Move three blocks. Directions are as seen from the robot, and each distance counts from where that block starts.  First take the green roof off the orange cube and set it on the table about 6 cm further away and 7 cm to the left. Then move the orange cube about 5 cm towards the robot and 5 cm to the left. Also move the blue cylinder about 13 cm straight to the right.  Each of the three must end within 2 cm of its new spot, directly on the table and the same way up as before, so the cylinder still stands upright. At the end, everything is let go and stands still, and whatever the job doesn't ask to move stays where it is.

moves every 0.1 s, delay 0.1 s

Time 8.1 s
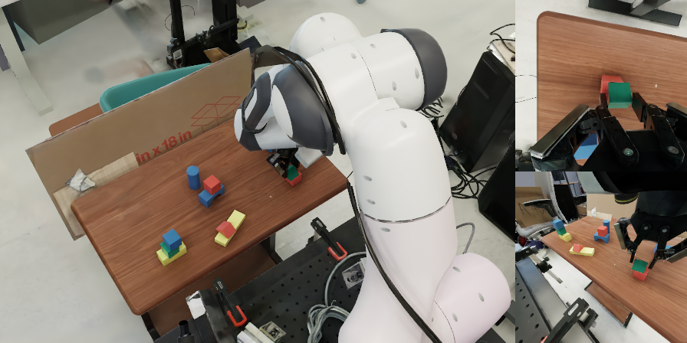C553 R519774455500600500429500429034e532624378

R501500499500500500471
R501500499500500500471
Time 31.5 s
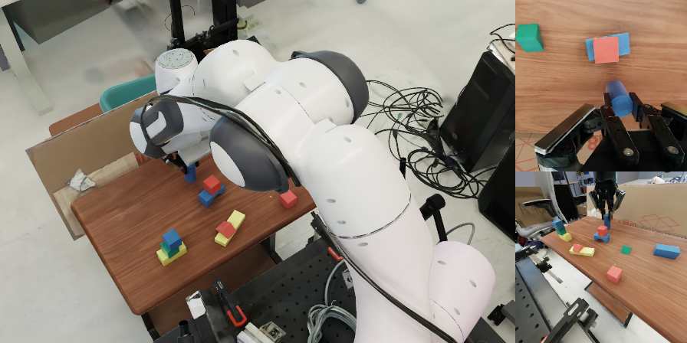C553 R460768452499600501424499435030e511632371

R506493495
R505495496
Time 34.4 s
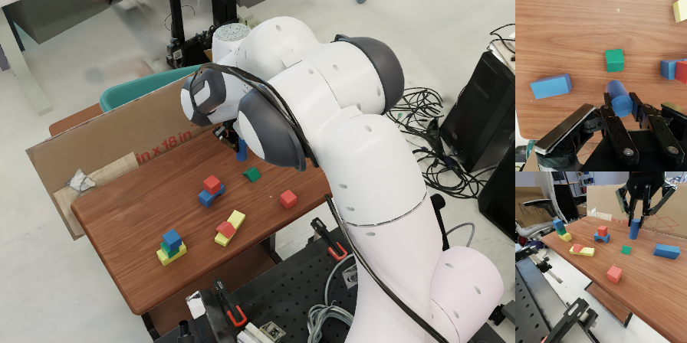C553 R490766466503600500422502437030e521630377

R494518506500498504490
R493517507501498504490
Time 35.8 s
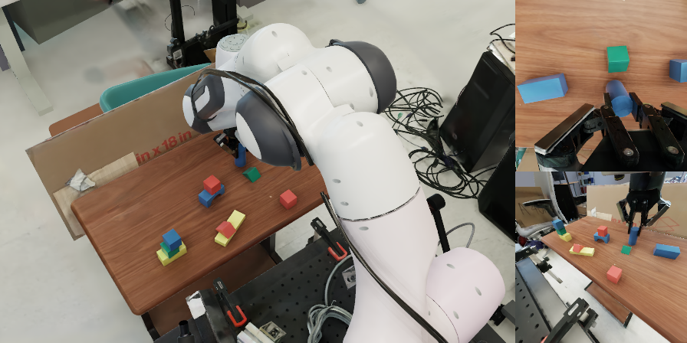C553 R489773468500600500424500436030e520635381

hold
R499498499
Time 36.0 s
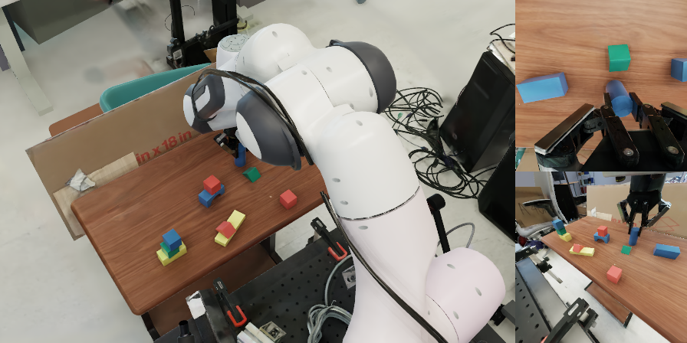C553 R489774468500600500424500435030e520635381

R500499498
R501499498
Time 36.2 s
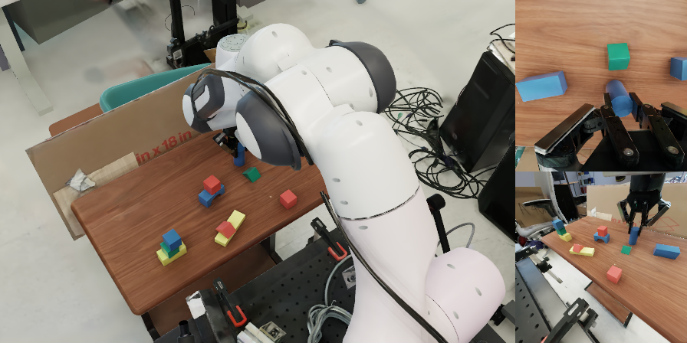C553 R489773468500600500424500435030e520635381

R501499498
R501499498
R501499498
R501499498
R501499498
R501499498500500499524
R501499498500500499524
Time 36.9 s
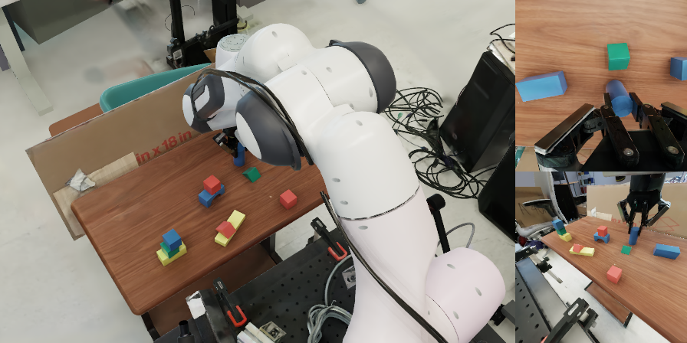C553 R489773468500600500424500435030e520635381

R501499498500500499524
R501499498500500499515
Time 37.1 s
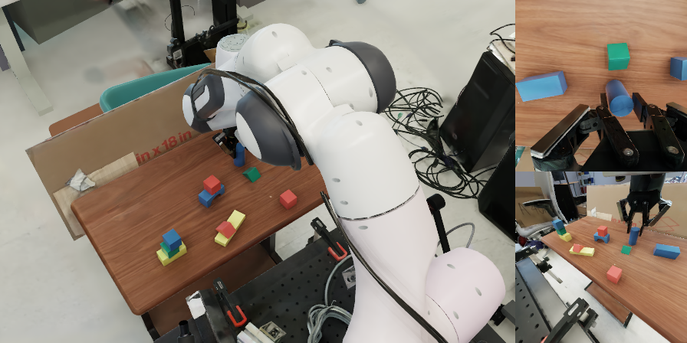C553 R489773468500600500424500435044e520635381

R502499498500500499506
R502499499
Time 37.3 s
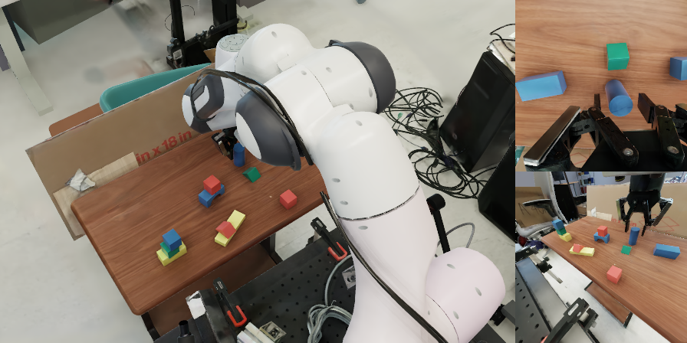C553 R488773468500600500424500435054e520635381

R503499499
R503499499
R502499499
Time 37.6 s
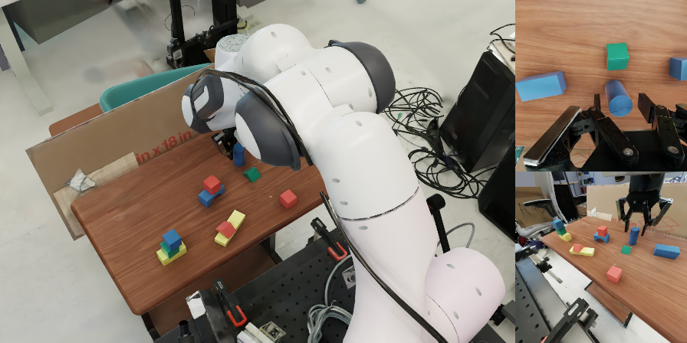C553 R488773468500600500424500435054e519635381

R501499499
hold
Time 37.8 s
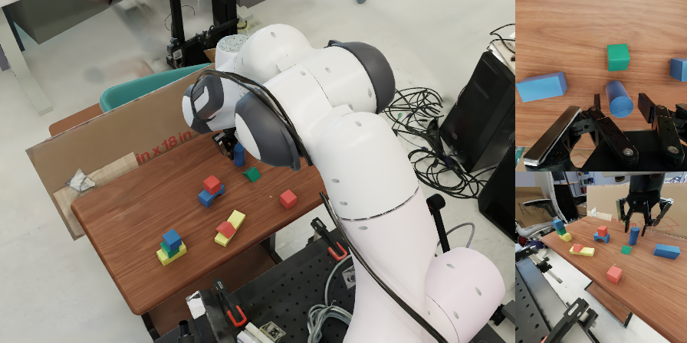C553 R489774468500600500424500435054e519635381

hold
R501481499
R501462499
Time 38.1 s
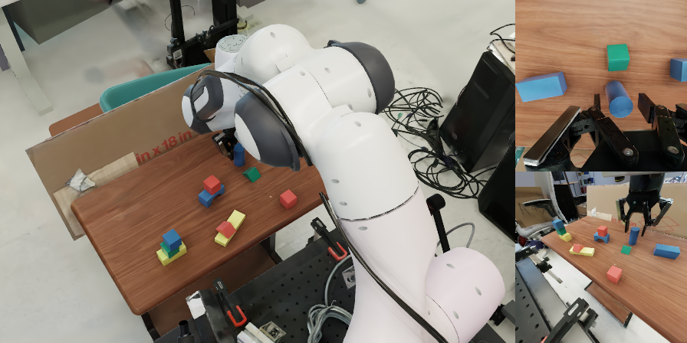C553 R489773468500600500424500435054e519635381

R504443494
R507430487
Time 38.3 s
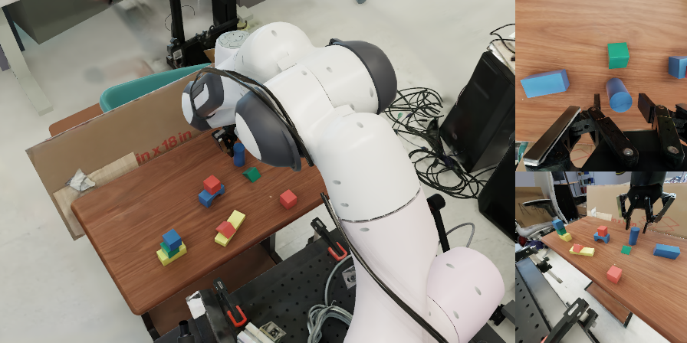C553 R489771468500600501424501435054e520634380

R512430478
R516435471
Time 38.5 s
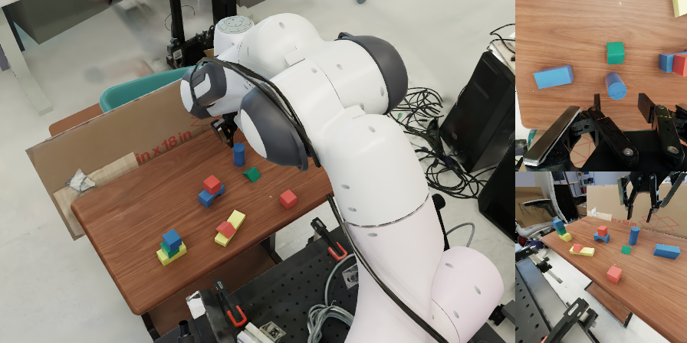C553 R489759468500600501424501435054e522627375

R514457475
R510477481
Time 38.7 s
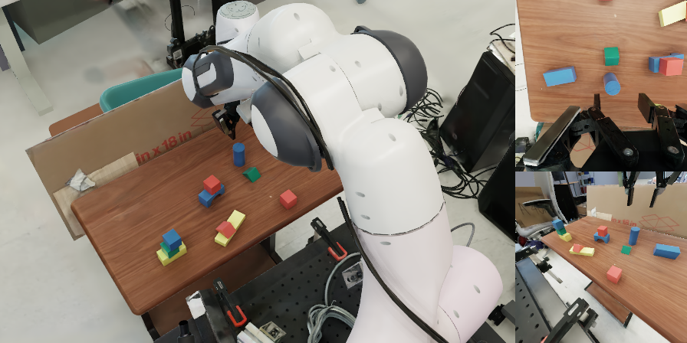C553 R491749465500600501424500435054e526621371

R506493489
R503501495
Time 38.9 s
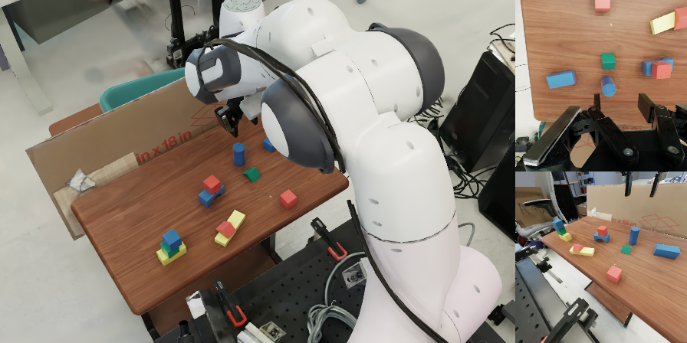C553 R492745462499600500424500435054e528617368

R502503498
hold
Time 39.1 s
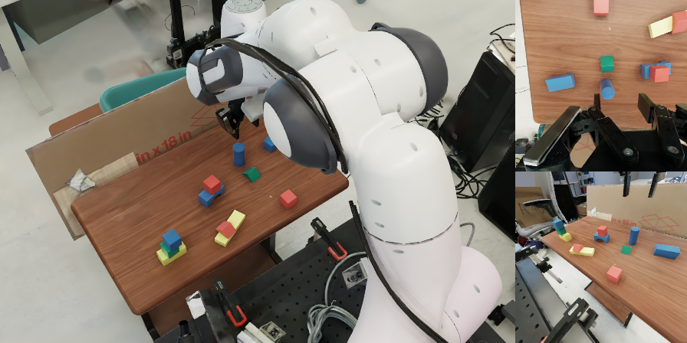C553 R493745461499600500424499435054e529617367

R500500502
R499500503
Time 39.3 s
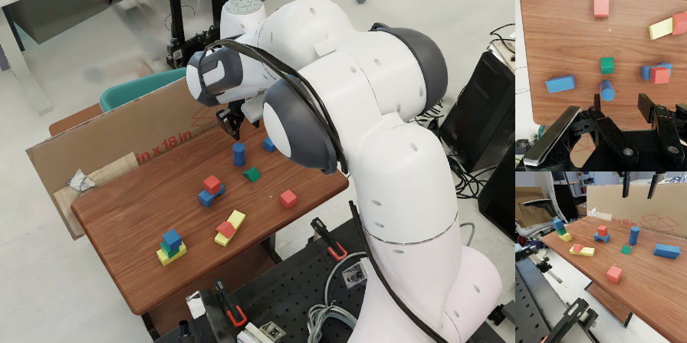C553 R493746461500600500424500435054e529617367

R499500503
R499500503
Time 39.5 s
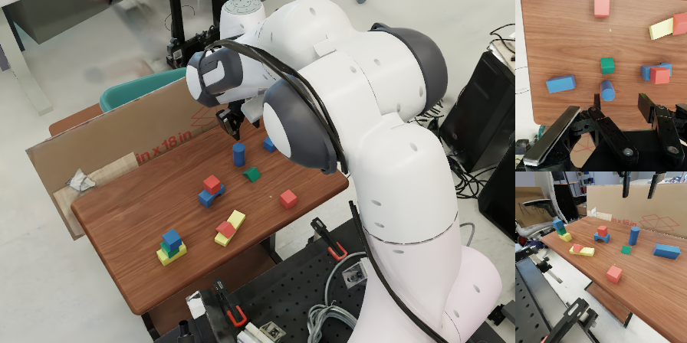C553 R493746461500600500424500435054e529617367

R499500503
R499500503
R499500503
R499500503
R499500502
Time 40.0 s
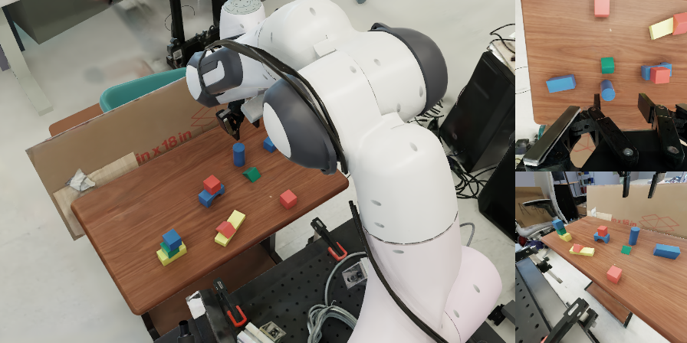C553 R493745461500600500424500435054e529617367

R499501502
hold
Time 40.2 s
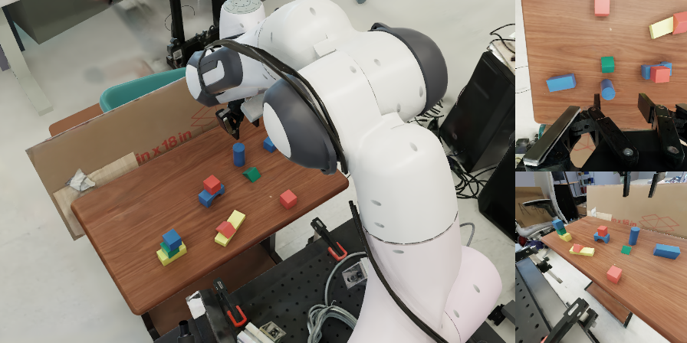C553 R493745461500600500424500435054e529617367

hold
hold
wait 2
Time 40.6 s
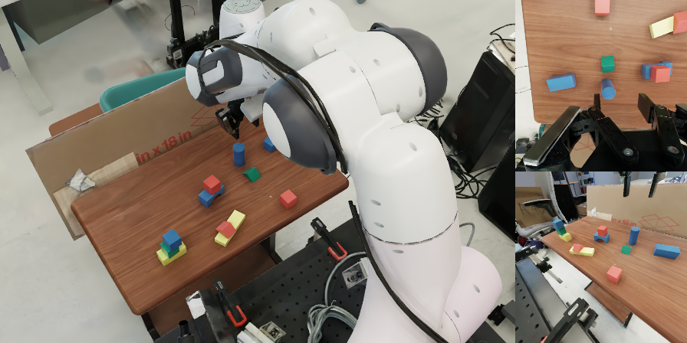C553 R493745461500600500424500435054e528617367

hold
hold
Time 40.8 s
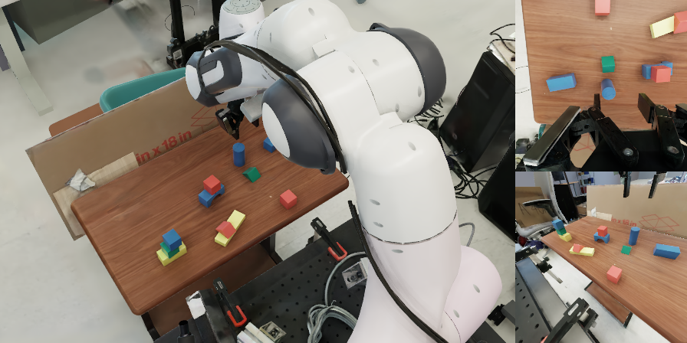C553 R493746461500600500424500435054e528617367

hold
hold
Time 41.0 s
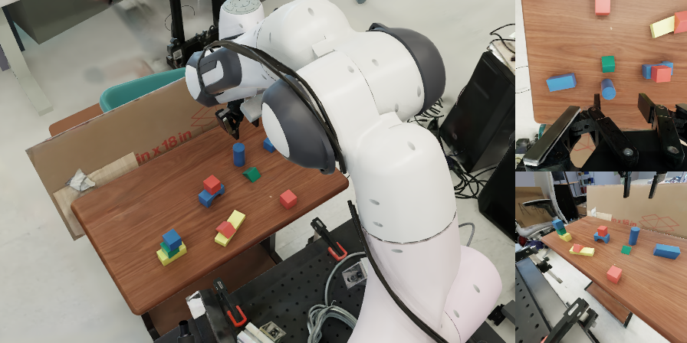C553 R493746462501600500424501435054e528617367

hold
hold
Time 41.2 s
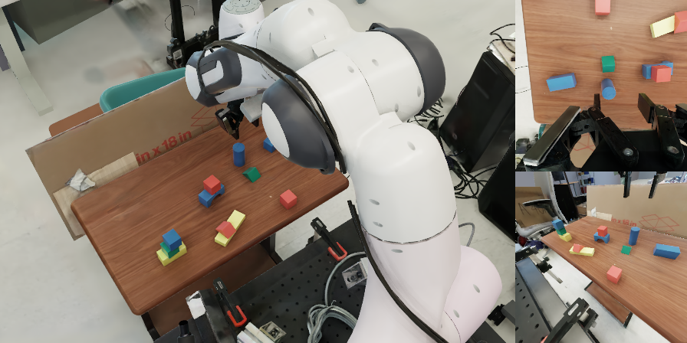C553 R493746462501600500424501435054e528617367

hold
hold
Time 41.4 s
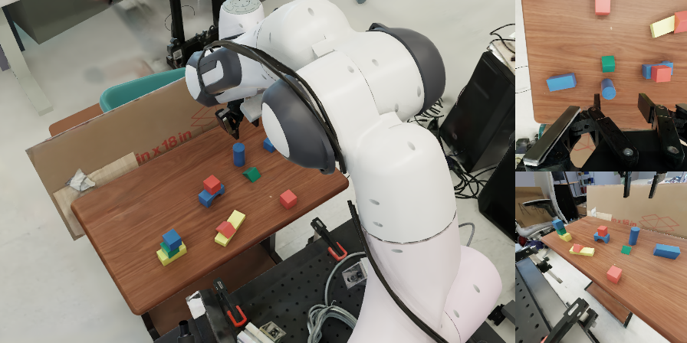C553 R493746462501600500424501435054e528617367

done
